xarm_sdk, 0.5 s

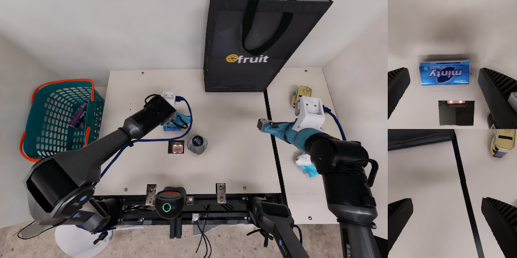R 277 -332 321, 54 -10 -84, -17 -99 1, 93. L 333 51 194, 21 1 -98, -6 -100 -2, 93. Camera 112 -43 812, 30 0 -95, -1 -100 0
right.set_servo_cartesian([277.4, -332.5, 320.9, 179.2, -33.3, -9.5])
right.set_gripper_position(847)
left.set_servo_cartesian([333.5, 50.9, 194.1, -178.6, -11.8, -3.9])
left.set_gripper_position(845)

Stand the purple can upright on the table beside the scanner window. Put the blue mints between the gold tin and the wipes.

right.set_servo_cartesian([277.6, -332.2, 321.0, 179.4, -33.2, -9.6])
right.set_gripper_position(849)
left.set_servo_cartesian([341.0, 115.5, 246.0, -176.9, -12.2, -6.9])
left.set_gripper_position(847)
